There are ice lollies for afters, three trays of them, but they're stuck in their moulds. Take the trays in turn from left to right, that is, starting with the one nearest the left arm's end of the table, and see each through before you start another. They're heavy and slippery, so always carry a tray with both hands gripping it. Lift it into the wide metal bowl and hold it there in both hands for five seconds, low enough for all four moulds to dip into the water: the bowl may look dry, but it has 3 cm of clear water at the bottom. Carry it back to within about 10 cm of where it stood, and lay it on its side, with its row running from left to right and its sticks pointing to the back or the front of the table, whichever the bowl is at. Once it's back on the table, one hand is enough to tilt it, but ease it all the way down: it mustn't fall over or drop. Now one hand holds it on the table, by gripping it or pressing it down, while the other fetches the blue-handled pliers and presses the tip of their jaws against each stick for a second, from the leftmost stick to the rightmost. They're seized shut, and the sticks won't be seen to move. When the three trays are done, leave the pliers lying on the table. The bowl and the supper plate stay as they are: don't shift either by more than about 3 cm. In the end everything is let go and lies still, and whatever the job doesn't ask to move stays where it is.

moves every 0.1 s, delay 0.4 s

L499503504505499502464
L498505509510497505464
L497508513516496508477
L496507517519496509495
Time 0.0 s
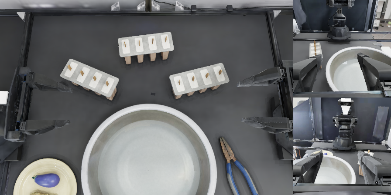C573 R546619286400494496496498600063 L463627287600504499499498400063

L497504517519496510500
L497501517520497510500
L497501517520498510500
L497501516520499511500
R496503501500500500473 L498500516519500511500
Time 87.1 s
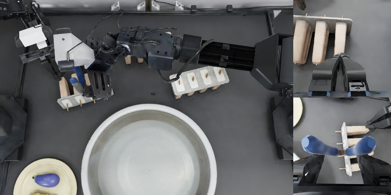C573 R461659310440579487482502598058 L436687323530557423407500464000

R502515499 L499503498
R502510499 L499503498
R501504499 L499503498
L499503498
L499503498
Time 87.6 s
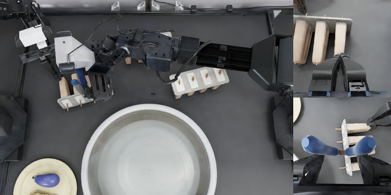C573 R461662310442581487482503598058 L436687323530557423407500464000

L499503499
L499503498
L499503499
L499503498
R501502499 L499503498
R502505497 L499503498
R501506497 L499503498
R500504497 L499503498
R503506497 L499503498
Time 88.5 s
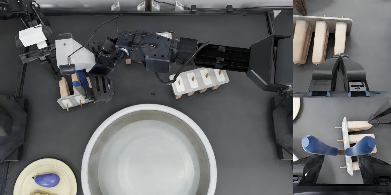C573 R462664310443581487482504598058 L436687323530557423407500464000

R505508497 L499503498
R504508497 L499503498
R504508497 L499503498
R504508497 L499503498
R504508497 L499503498
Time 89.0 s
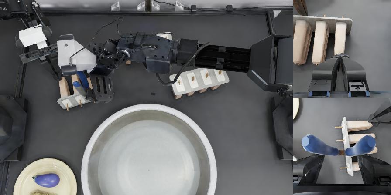C573 R461665310442580487483504599058 L436687323530557423407500464000

R503508497 L499503498
R504508497 L499503498
R503507497 L499503498
R502507497 L499503498
R502506498 L499503498
R502505498 L499503498
R502506498 L499503498
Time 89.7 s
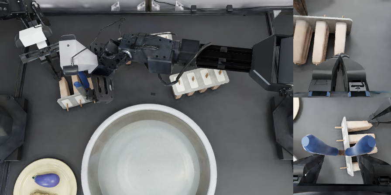C573 R462665310441580487483503599058 L436687323530557423407500464000

R502505498 L499503498
R502505497 L499503499
R502505498 L499503498
R501505497 L499503498
R501505498 L499503498
R501505498 L499503499
R501505498 L499503498
R501505497 L499503498
R501505498 L499503498
R501505498 L499503499
R501505497 L499503498
R501505498 L499503498
R495495499 L499503498
R488486499 L499503498
R492481499 L499503498
R497473499 L499503498
R509471502501500503490 L499503498
R516470504501501505490 L499503498
R512468506501501507490 L499503498
R511468509500502508490 L499503498
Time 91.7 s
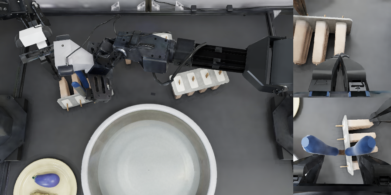C573 R462665309446583486482505598058 L436687323530557423407500464000

R511473512500502507490 L499503498
R509475513501502507490 L499503498
R505477513501502507490 L499503498
R502480510501502507490 L499503498
R499480508501502506490 L499503498
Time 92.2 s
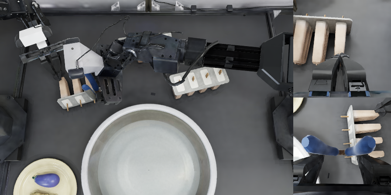C573 R469665308448584485480505598058 L436687323530557423407500464000

R496477508501502506490 L499503499
R495475507500502507490 L499503498
R495474507500502507490 L499503498
R494474507501502507490 L499503498
R494474508501502506490 L499503499
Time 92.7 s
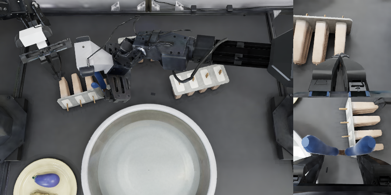C573 R473667310448584485481505598058 L436687323530557423407500464000

R495478507501502505490 L499503499
R496489505501501504490 L499503498
R496497503 L499503498
R497503500 L499503499
R500507499 L499503498
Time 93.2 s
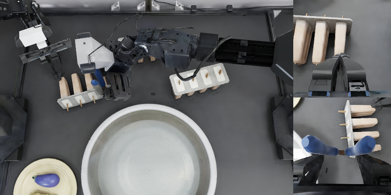C573 R473663310445583486481504598058 L436687323530557423407500464000

R501511498 L499503498
R502511498 L499503498
R502509498 L499503499
R502508498 L499503499
R501507498 L499503498
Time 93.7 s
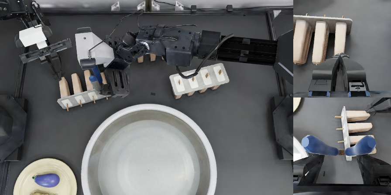C573 R471661312442580488482502598058 L436687323530557423407500464000

R501507498 L499503498
R501507498 L499503498
R501507499 L499503498
R500505499 L499503498
R500504499 L499503498
R500504500 L499503498
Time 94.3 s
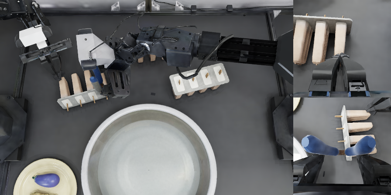C573 R471662312442580488482502598058 L436687323530557423407500464000

R501504500 L499503498
R500503500 L499503499
L499503499
L499503498
L499503498
L499503499
L499503499
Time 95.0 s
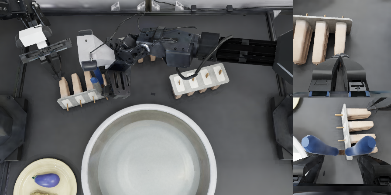C573 R472664312442581487482503598058 L436687323530557423407500464000

R500501500 L499503498
R499503501 L499503498
R499504501 L499503498
R500506501 L499503499
R501507500 L499503499
R503508501 L499503498
R504508500 L499503498
R505507500 L499503498
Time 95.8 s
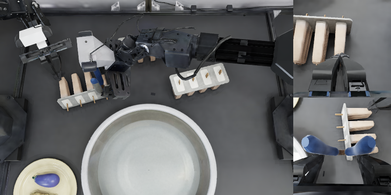C573 R471664312443581487482503598058 L436687323530557423407500464000

R505507500 L499503498
R504506500 L499503498
R504506499 L499503499
R504506499 L499503499
R505507500 L499503498
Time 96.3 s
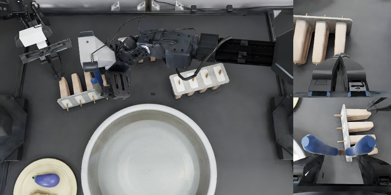C573 R471665312441580487482503598058 L436687323530557423407500464000

R503505500 L499503498
R502505499 L499503498
R503505499 L499503499
R502504500 L499503498
R502504500 L499503498
R502504499 L499503498
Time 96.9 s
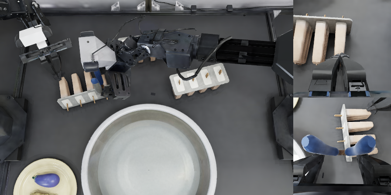C573 R471665312441580488482502598058 L436687323530557423407500464000

R502504500 L499503498
R501505499 L499503499
R501505499 L499503499
R501505499 L499503498
R501505500 L499503499
R498497500 L499503499
R495489500 L499503499
R494480500 L499503498
R494472501 L499503498
R491465503 L499503499
R487458504500501505490 L499503498
R482463511500501506490 L499503498
R479472517500501506490 L499503498
R477481521500502505490 L499503498
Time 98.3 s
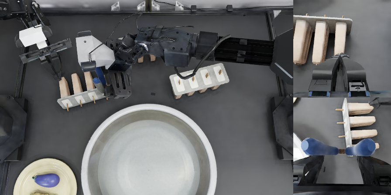C573 R473664312447584486481504598058 L436687323530557423407500464000

R476484522500502505490 L499503499
R481489515501501506490 L499503499
R486494511501501506490 L499503499
R491498510502501506490 L499503498
R492499511502502506490 L499503498
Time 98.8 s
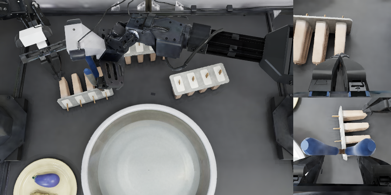C573 R468659315447584486481505598058 L436687323530557423407500464000

R494499510501502505490 L500502499
R494497510501502505490 L500503499
R495493506501502505490 L500503499
R495491502501502505490 L500503499
R494487499501502505490 L500502499
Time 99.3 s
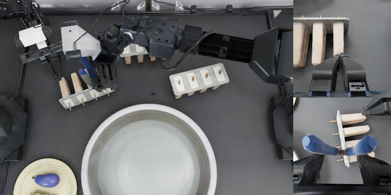C573 R466663316447583485481505598058 L436687323529557423407500464000

R492483494501501506490 L500502499
R490480492501501506490 L500503499
R489478489501501506490 L500502499
R489478490501501506490 L500503499
R488477489501500506490 L500502499
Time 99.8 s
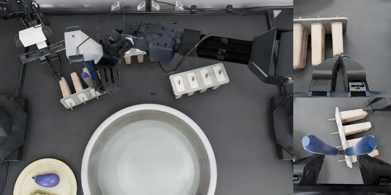C573 R466668316447584486482505598058 L436687323529557423407500464000

R488477489500500506490 L500502499
R488477491500500506490 L500503499
R487477491500501507490 L500502499
R486478491500501507490 L500502499
R487478492500501507490 L500502499
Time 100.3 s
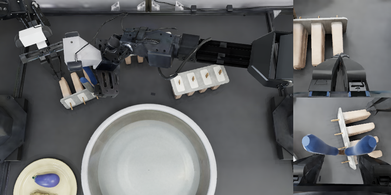C573 R466669313448584487482505598058 L436687323529557423407500464000

R487479493501500506490 L500503499
R488479496501500506490 L500503499
R489479497500500506490 L500502499
R489478497500500506490 L500502499
R489478497500501507490 L500503499
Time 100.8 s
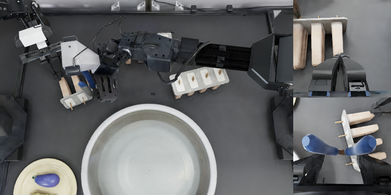C573 R465668311448584487482505598058 L436687323529557423407500464000

R489479497500501506490 L500503499
R490480497500500506490 L500502499
R493484497500500505490 L500502499
R496489498500500503490 L500503499
R498491499 L500502499
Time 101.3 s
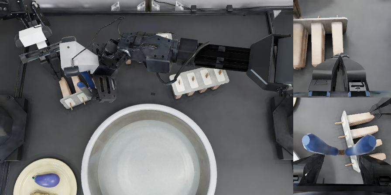C573 R464667310447584487482504598058 L436687323529557423407500464000

R500494499 L500502499
R501496500 L500502499
R501496502 L500502499
R501497502 L500502499
R501497502 L500502499
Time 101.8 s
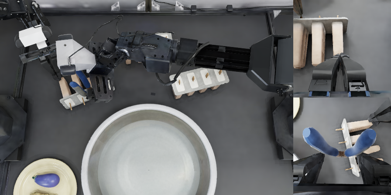C573 R462664309444582487482504598057 L436687323529557423407500464000

R501499502 L500502499
R501500503 L500503499
R501501502 L500502499
R500501502 L500502499
L500502499
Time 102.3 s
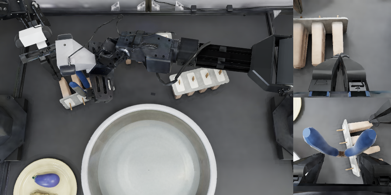C573 R462663309443581487482503598057 L436687323529557423407500464000

R500493501 L500503499
R500485501 L500502499
R500473501 L500503499
R500466501 L500502499
R500466501 L500502499
R500469501 L500502499
R500481502 L500503499
R500489504 L500502499
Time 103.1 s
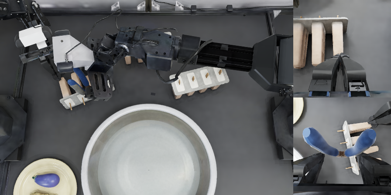C573 R462658309444582487482503598057 L436687323529557423407500464000

R500497510 L500502499
R499500516 L500503499
R499503524 L500502499
R498509528 L500502499
R498517527 L500502499
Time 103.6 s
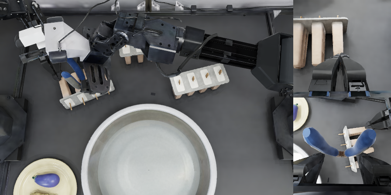C573 R462648309443581487481503598057 L436687323529557423407500464000

R499522523 L500503499
R498520514 L500502499
R498522507 L500502499
R498524504 L500503499
R498525502 L500502499
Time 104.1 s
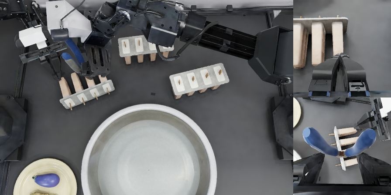C573 R462645319442580488482502598057 L436687323529557423407500464000

R499526502498500497490 L500502499
R500527501498500497490 L500502499
R500528500498500497490 L500502499
R501529500499500496490 L500502499
R501528501499500496490 L500503499
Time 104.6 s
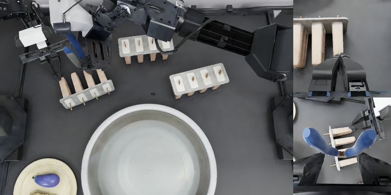C573 R462646322441579488482501598057 L436687323529557423407500464000

R501525501499500497490 L500502499
R501523500499500497490 L500502499
R501520500499500497490 L500502499
R501518500499500497490 L500502499
R501518500499500497490 L500503499
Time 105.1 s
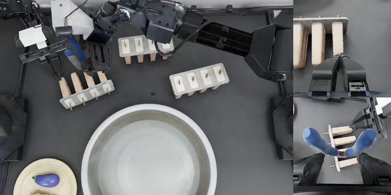C573 R461650322441580488482502598057 L436687323529557423407500464000

R501518500499500497490 L500502499
R501515500499500497490 L500502499
R501510500 L500502499
R501506500 L500503499
R501503500 L500503499
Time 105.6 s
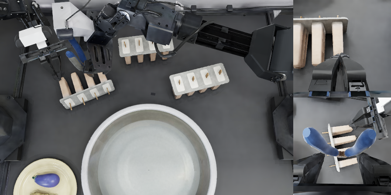C573 R462652323441580488482502598057 L436687323529557423407500464000

R500502500 L500502499
L500502499
L500502499
R499497501 L500503499
R499497501 L500503499
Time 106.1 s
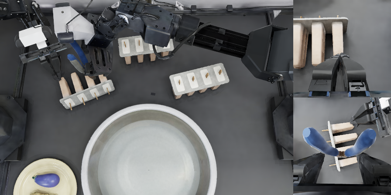C573 R462655322443581487482503598057 L436687323529557423407500464000

R499498501 L500502499
R499498500 L500502499
R499498500 L500502499
R499498500 L500502499
R499503500 L500503499
R500509499 L500502499
R500515499 L500502499
R502520499 L500503499
R502518498 L500502499
R502517498 L500502499
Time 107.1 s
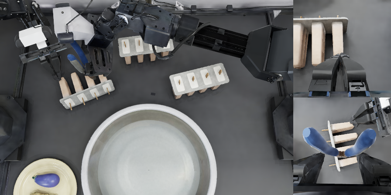C573 R461656323443581487482503598057 L436687323529557423407500464000

R502512498 L500502499
R503510498 L500502499
R504507494 L500502499
R506507490 L500503499
R504504487 L500503499
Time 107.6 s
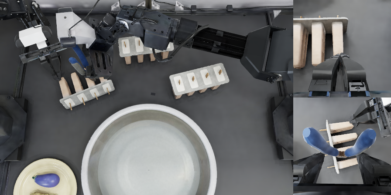C573 R461660323442580488482502598057 L436687323529557423407500464000

R502499484 L500502499
R499493480 L500502499
R499491479 L500503499
R498491477 L500502499
R497492474 L500502499
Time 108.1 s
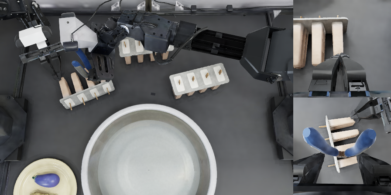C573 R462664322443582488483503599057 L436687323529557423407500464000

R498491475 L500502499
R497491475 L500502499
R497491476 L500502499
R496491477 L501502499
R496490478 L501502499
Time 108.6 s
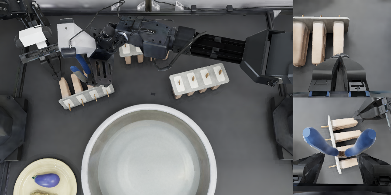C573 R461665319444582489484503599057 L436687323529557423407500464000

R496491477 L500502499
R496491478 L500502499
R496491481 L500502499
R497492483 L501502499
R497493486
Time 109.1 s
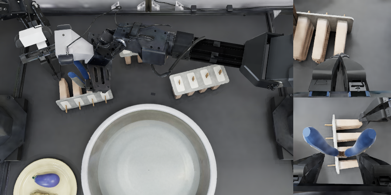C573 R460665316444582489484503599057 L436688323529557423407500464000

R498493487
R498494488
R498494490
R499495492
R500495495
